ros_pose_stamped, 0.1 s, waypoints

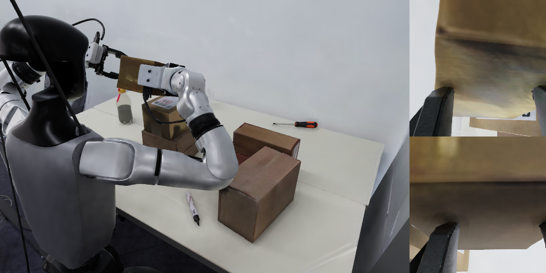R 300 -16 331, 49 84 -24, 38 4 92, 42. L 288 104 338, 57 -73 -37, -58 -5 -81, 43. Camera -273 -499 595, 73 46 -51, 53 -85 1
right_pose: {position: {x: 0.3002, y: -0.0160, z: 0.3314}, orientation: {x: 0.322, y: 0.717, z: 0.615, w: 0.064}}
right_gripper: {position: 0.0424}
left_pose: {position: {x: 0.2879, y: 0.1036, z: 0.3376}, orientation: {x: -0.459, y: 0.689, z: -0.559, w: 0.043}}
left_gripper: {position: 0.0430}

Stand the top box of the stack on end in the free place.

right_pose: {position: {x: 0.2662, y: -0.0177, z: 0.3334}, orientation: {x: 0.335, y: 0.729, z: 0.597, w: -0.012}}
right_gripper: {position: 0.0423}
left_pose: {position: {x: 0.2573, y: 0.0909, z: 0.3377}, orientation: {x: -0.477, y: 0.697, z: -0.535, w: -0.029}}
left_gripper: {position: 0.0417}
